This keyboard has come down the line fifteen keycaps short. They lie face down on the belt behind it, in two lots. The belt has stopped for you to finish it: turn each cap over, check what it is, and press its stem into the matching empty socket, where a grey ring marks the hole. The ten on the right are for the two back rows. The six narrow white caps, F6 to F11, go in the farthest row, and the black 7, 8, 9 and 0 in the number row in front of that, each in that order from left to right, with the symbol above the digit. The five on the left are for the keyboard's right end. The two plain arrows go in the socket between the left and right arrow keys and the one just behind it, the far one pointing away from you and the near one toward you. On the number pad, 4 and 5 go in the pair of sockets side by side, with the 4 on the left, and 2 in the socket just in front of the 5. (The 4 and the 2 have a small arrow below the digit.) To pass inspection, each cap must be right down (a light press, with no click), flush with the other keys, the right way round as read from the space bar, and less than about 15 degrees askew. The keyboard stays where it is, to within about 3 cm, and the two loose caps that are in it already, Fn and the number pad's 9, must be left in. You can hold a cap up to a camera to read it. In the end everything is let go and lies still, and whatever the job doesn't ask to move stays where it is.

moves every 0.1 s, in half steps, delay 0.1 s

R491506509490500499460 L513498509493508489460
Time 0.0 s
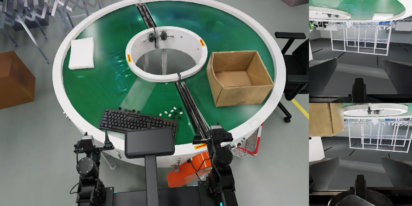C555 R553696355494504600400499494084 L426697348491502600400503491084

R484512519482502500460 L526496518486516481460
R477518534470506501460 L551488531479530464460
R472520546462508501460 L567484540474538452473
R458530561448508501471 L580482549467546439485
R450538570438510502486 L588482552462550434495
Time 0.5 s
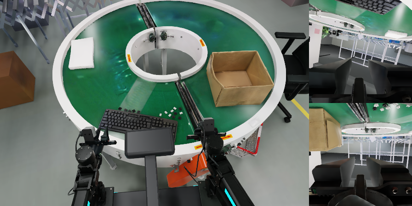C555 R546702362494530595400500494018 L435697354512520597404526507028

R443552575425510503500 L592480550460552432500
R441562575419510503500 L592480548462552432500
R439572571415510503500 L590480548462552432500
R436576565413508502500 L590478548460552434500
R441580555413508502500 L588476548460552434500
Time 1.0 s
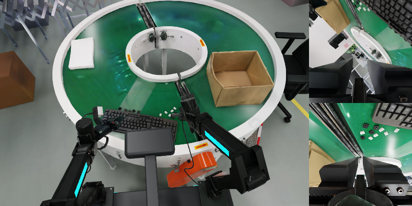C555 R529714384498583556400497501009 L457694368565530570443580519025

R448580544416508501500 L588476546460554434500
R465576527426508499500 L583476541461550436500
R477572514436506498500 L577476537465548441500
R490560499454504498500 L560478527472538453500
R499552490468504497500 L544480520479530466500
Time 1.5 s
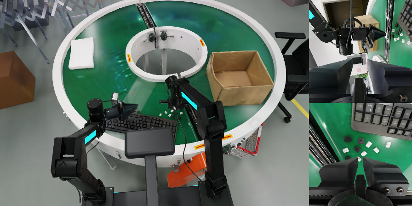C555 R519728394499599511400498506009 L473691378592509537489599505025

R505530488482502498500 L523484510490516481500
R507516493490502499500 L510494501495506491500
R507510495494502497500
R505510494 L502504500
R505512494 L502506500
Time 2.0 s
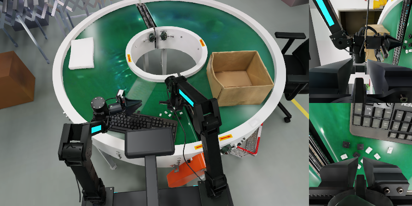C555 R519732394499600502400498507009 L477688380596499529501600499025

R505512494 L502506500
R505508494 L502506500
R502504498
hold
hold
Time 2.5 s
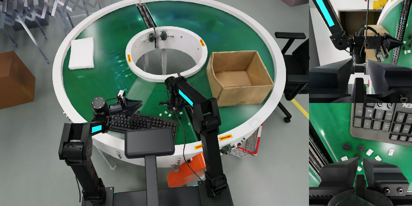C555 R519733393499600500400499507009 L477689380596499528501600498025

hold
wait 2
R498510496
R497522490
R497518492
R496514498500502502500
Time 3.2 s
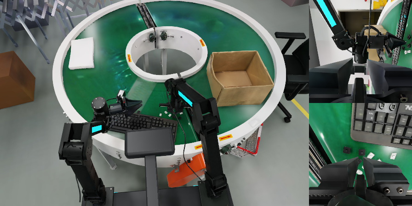C555 R519736391501600499400501507009 L477689380596499528501600498025

R496514502
R496518498
R496520498
R496516500
R496512500
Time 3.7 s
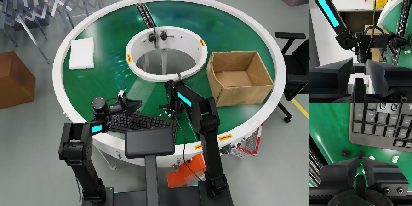C555 R519739391500600499400500508009 L477689380596499528501600498025

R496510500
R496510500
R496510500
R496508500
R496506500
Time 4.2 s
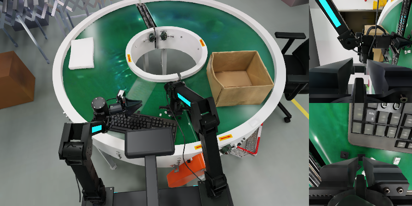C555 R519741391500600499400500508009 L477689380596499528501600498025

R496504498
R498504498
hold
hold
hold
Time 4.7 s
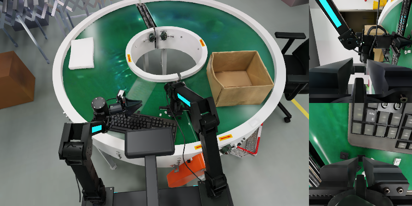C555 R519742391500600499400500508009 L477689380596499528501600498025

hold
R498500500500500500491
R498500500500500500491
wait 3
R500484498
R500466498
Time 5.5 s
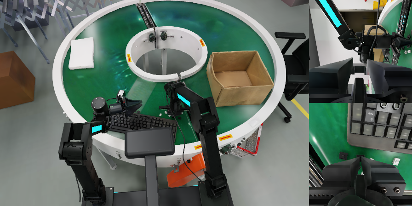C555 R519742391500600499400500508003 L477689380596499528501600498025

R494438497514498519497
R488416497529496541497
R472394496543490562497
R460386494552484573497
R447378487555476579497
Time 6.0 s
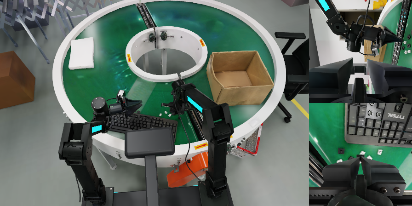C555 R516726388473595515404472504003 L477689380596499528501600498025

R443372485559472582497
R442372479559468580497
R440368475559464580497
R440366473562460576497
R441364467562458572497
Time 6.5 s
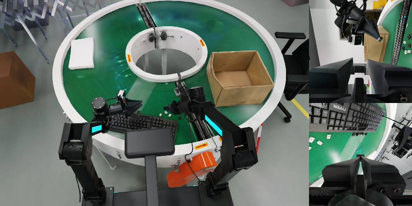C555 R504702381420549533441427466003 L477689380596499528501600498025

R447372465559460563497
R453380464555462555497
R459392464550466545497
R463402463547468540497
R471420467537474531497
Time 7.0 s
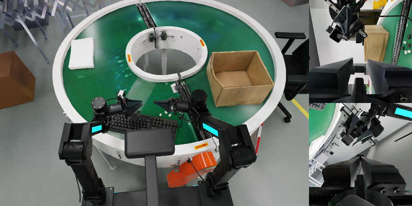C555 R492678374401498516490431428003 L477689380596499528501600498025

R478436472532480523497
R491458483521488512497
R499478490510496505497
R500490496
R500492498
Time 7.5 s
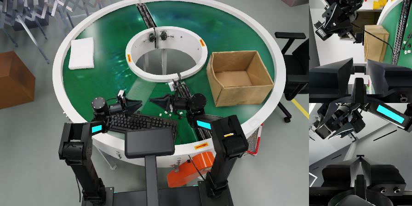C555 R489669370401484503507443418003 L477689380596499528501600498025

R500492498
R502492498
R502494498
hold
hold
hold
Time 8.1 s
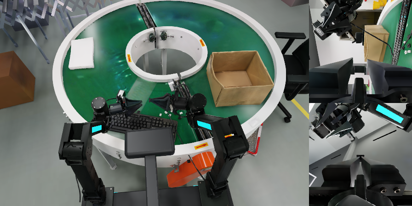C555 R489669370401484503507443418003 L477689380596499528501600498025

hold
R501506506524502500497 L506498499500506500500
R501514510546504498497 L512498497502510502500
R503524512571506494497 L520498496500516502500
R503528510585506492497 L525502494498518502500
R503532512593506492498 L526504496498520500500
R503534514597504493497 L526502496498520500500
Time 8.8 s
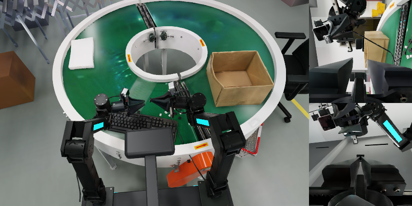C555 R489673373401485501502485401003 L481688380598500518500600500025

R503534514597504493497 L520500498498518500500
R503534514597504495497 L516500497498514502500
R501536514595502494498 L508502497498508502500
R501538514595502494497 L504502498
R501536514595502494497
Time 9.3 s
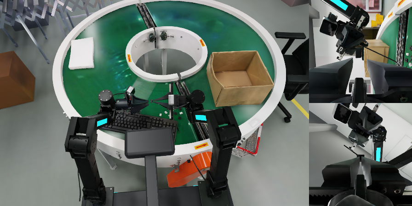C555 R490679377401491495498558418003 L485688380600500508500600499025

R501538516593502494497
R497538516589500496497
R495538514587500496497
R491532509577500497497
R486524505566498498498
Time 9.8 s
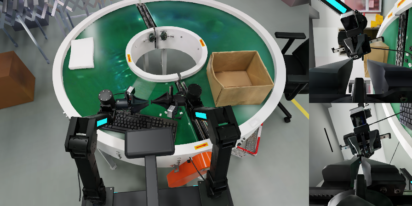C555 R490686380400498494499597477003 L485688380600500507500600499025

R488514501538498499498
R494510499514500499498
R498508500
R498508500
R498506498
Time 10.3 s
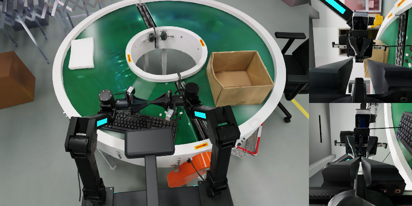C555 R488687381400500494499600502003 L485688380600501507500600499025

R498506498
R498504498
hold
hold
hold
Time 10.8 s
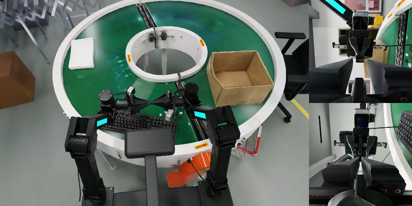C555 R488688381400500493500600501004 L485688380600501507500600499025

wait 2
L504500498
L508500499502500498500
L510500499
L508498501
hold
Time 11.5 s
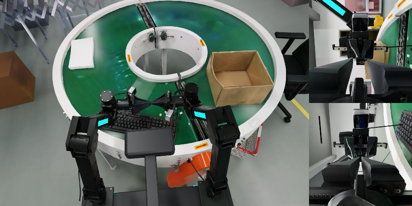C555 R488688381400500493500600500004 L487688379600500506500600500025

hold
hold
hold
hold
hold
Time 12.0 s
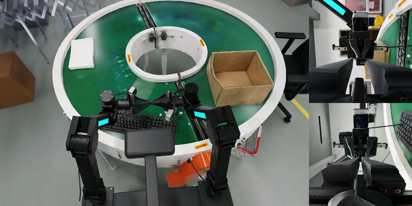C555 R488688381400500493500600500003 L487688379600500506500600500025

L500500500500500500483
L500500500500500500483
L500500500500500500492
L500500500500500500494
L500500500500500500494
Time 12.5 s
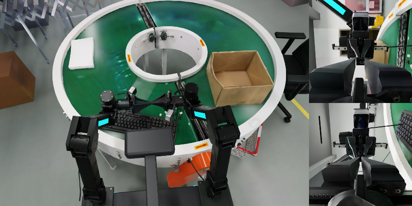C555 R488688381400500493500600500003 L487688379600500507500600500015

L500500500500500500494
R500502500500500500514
R500502500500500500507
hold
hold
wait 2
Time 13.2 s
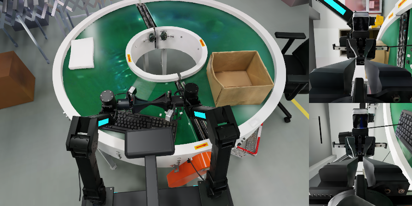C555 R488688381400500493500600500010 L487688379600500507500600500015

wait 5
R516502503496502500500 L490504501496496502490
R532504505490504499500 L480510502490494501490
R543514512464518493500 L473522506475482508490
R543522514441528487500 L471532509465472513490
R542536522423540483500 L471548513452462520490
R544548526413546480500 L469562515446456525490
